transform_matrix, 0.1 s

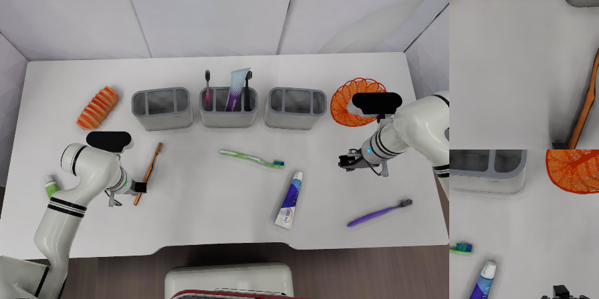R 342 -297 112, 1 1 -100, 0 -100 -1, 0. L 307 258 9, 1 1 -100, 0 -100 -1, 0. Camera 151 21 877, 30 -1 -95, -2 -100 1
right matrix: 1.000 0.003 0.006 0.342 0.003 -1.000 0.006 -0.297 0.006 -0.006 -1.000 0.112; gripper: 0.000
left matrix: 1.000 -0.005 0.012 0.307 -0.005 -1.000 0.006 0.258 0.012 -0.006 -1.000 0.009; gripper: 0.000

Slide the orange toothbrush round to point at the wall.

right matrix: 1.000 0.004 0.006 0.343 0.004 -1.000 0.006 -0.297 0.006 -0.006 -1.000 0.112
left matrix: 1.000 -0.009 0.006 0.295 -0.009 -1.000 0.002 0.231 0.006 -0.002 -1.000 0.009
